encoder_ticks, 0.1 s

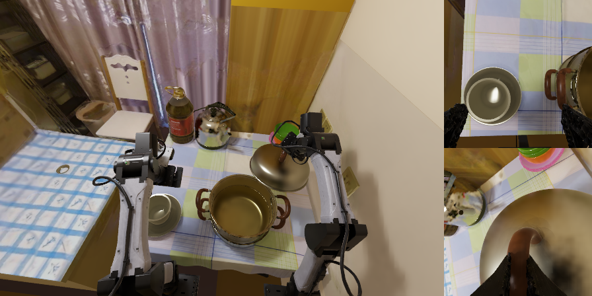R joints 4 107 128 -70 -5 37, 462 -179 323, 64 13 -76, -36 -82 -45, 14. L joints 12 76 99 -85 7 11, 271 271 307, 49 -1 -87, -1 -100 1, 94. Camera -99 53 870, 69 4 -72, 9 -100 3
2093,3270,3507,1249,1992,2474,14,2190,2912,3179,1085,2130,2171,94

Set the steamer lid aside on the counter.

2027,3315,3562,1339,1814,2351,0,2190,2912,3179,1085,2130,2171,94
